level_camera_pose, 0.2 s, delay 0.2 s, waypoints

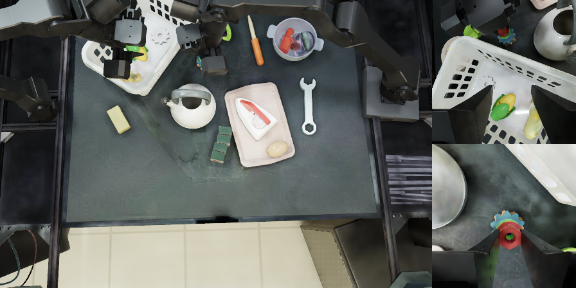R -33 900 439, -19 98 -4, -19 0 98, 20. L -183 788 409, 46 87 20, -11 28 -95, 44. Camera 961, 0 98 20, 100 0 0
R492725360481598496481500598020 L454697352546587520489528405044

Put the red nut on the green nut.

R492726360480598497482499598045
